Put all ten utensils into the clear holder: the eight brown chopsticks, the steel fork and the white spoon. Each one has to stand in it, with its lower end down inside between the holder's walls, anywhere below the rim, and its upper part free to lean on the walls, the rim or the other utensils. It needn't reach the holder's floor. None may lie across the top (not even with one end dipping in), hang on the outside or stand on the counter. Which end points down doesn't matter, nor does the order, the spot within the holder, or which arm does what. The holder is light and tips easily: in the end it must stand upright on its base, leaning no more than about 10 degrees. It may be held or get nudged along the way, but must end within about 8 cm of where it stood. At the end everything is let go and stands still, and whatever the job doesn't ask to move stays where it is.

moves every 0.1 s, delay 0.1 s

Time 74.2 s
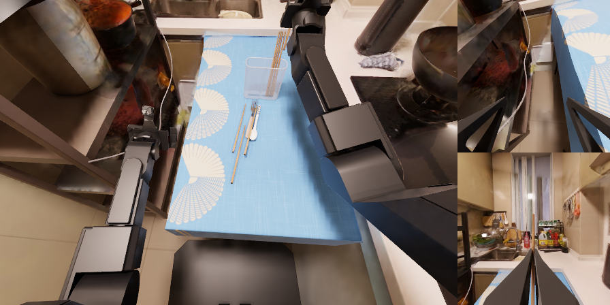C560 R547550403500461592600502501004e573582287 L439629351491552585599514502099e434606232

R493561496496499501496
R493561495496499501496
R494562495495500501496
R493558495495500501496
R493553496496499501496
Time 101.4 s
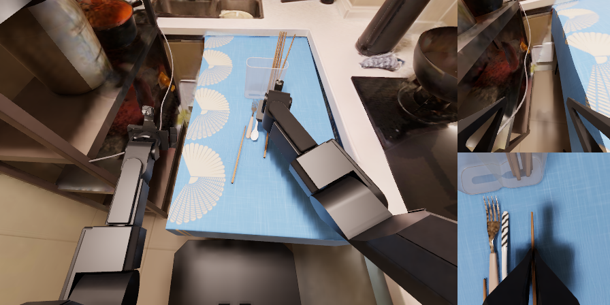C560 R539634363510591540597500475004e569591277 L439629351491552585599514502099e434606232

R502502500
R502502500
R502493500
R502484500
R500465503502500499496
R497448508505499499496
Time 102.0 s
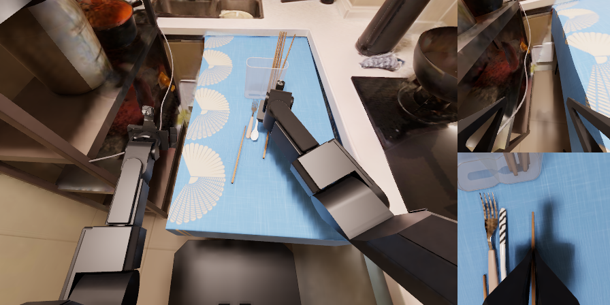C560 R540633361510593537597500474004e570591278 L439629351491552585599514502099e434606232

R488427514519495498496
R485410521532493496496
R479407518537492496496
R476411515536492496496
R474419513534492496496
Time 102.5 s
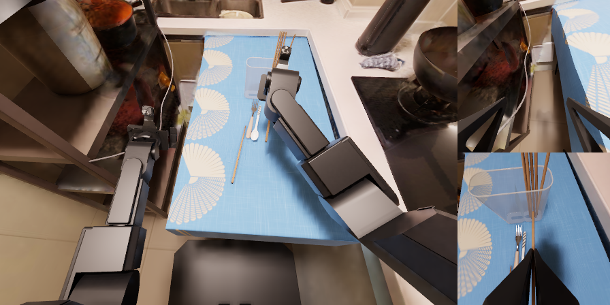C560 R536601367512573568598501480004e573590279 L439629351491552585599514502099e434606232

R474423513533493496496
R476435511529494496496
R477444510525494497496
R483462506515496499496
R490478502506498500496
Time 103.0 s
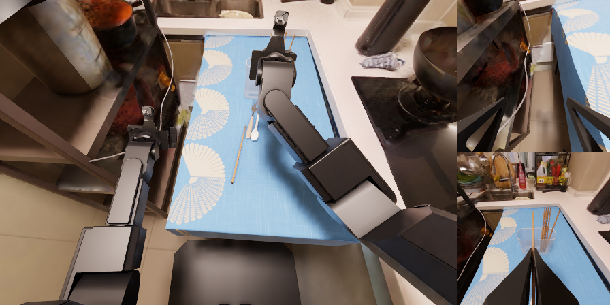C560 R528576372509535593599501490004e572589280 L439629351491552585599514502099e434606232

R494483501504499500496
R494484501504499500496
R495484501504499501496
R495484501504499501496
R495487501503499501496
R497493500
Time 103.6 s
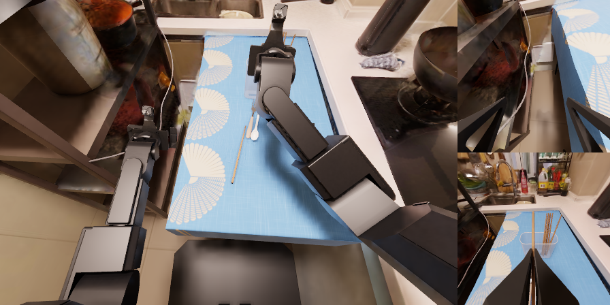C560 R527573373509533594600501490004e571589281 L439629351491552585599514502099e434606232

R499498500
hold
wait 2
R499486507505499499496
R498471513509499498496
R496456525514498498496
